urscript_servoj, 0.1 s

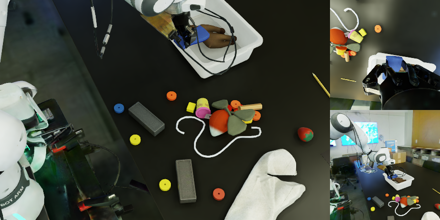R joints 45 45 -20 -98 22 151 1, 641 309 156, 18 5 -98, -22 98 1, 50. Camera 160 -499 1048, 27 52 -81, 89 -46 0
servoj([0.7895, 0.7938, -0.3565, -1.7146, 0.3852, 2.6294, 0.0157])
rq_move(114)

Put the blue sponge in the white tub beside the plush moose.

servoj([0.7196, 1.0491, -0.4078, -1.2762, 0.3778, 2.4105, 0.2416])
rq_move(227)
